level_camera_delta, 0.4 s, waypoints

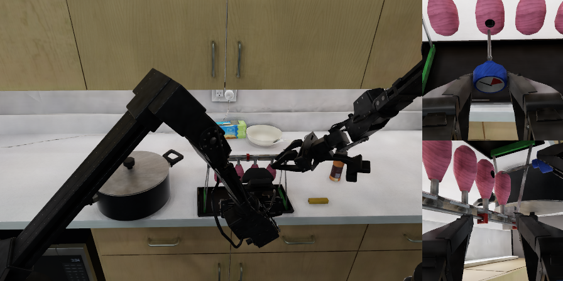R 181 391 608, -67 66 34, -46 0 -89, 39. L 90 479 573, -6 32 95, 100 0 7, 29. Camera 591, 0 47 88, 100 0 0

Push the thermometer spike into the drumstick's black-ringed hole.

R500500500500500500501 L501503510500501501471
